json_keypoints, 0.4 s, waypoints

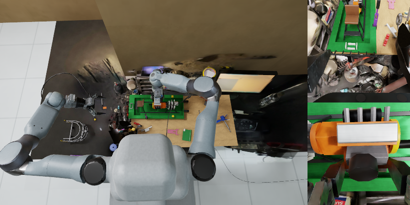R 448 -54 229, -18 0 -98, 1 100 0, 56. L 369 296 402, 3 -81 -59, -100 -4 0, 101. Camera 60 -28 1460, 29 0 -96, -3 -100 -1
{"right": {"points": [469.8, -53.3, 347.2, 447.3, -91.8, 229.4, 448.1, -15.5, 229.1]}, "left": {"points": [366.1, 392.7, 472.5, 308.8, 293.4, 402.2, 430.1, 297.7, 402.0]}}

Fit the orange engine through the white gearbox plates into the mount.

{"right": {"points": [470.2, -64.6, 348.0, 447.9, -95.7, 230.1, 448.5, -33.9, 229.9]}, "left": {"points": [366.0, 392.7, 472.3, 308.8, 293.3, 402.2, 430.1, 297.8, 401.8]}}
